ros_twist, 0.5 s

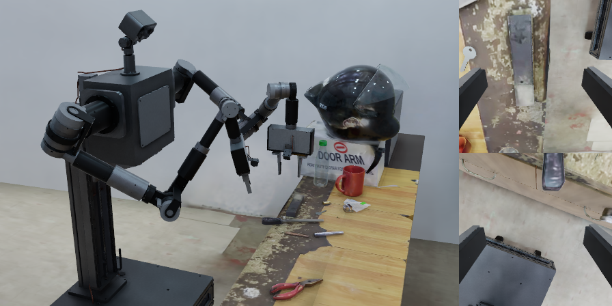R 520 -38 131, 24 10 -97, 37 -93 -1, 61. L 630 75 151, 0 0 -100, -100 -1 0, 61. Base. Camera 1055 -1622 857, -33 88 -34, 93 36 0

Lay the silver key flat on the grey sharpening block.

right_twist: {linear: {x: 0.000, y: 0.000, z: 0.000}, angular: {x: 0.00, y: 0.00, z: 0.00}}
right_gripper: {position: 0.060}
left_twist: {linear: {x: 0.000, y: 0.000, z: 0.000}, angular: {x: 0.00, y: 0.00, z: 0.00}}
left_gripper: {position: 0.060}
cmd_vel: {linear: {x: 0.048, y: 0.000}, angular: {z: 0.000}}
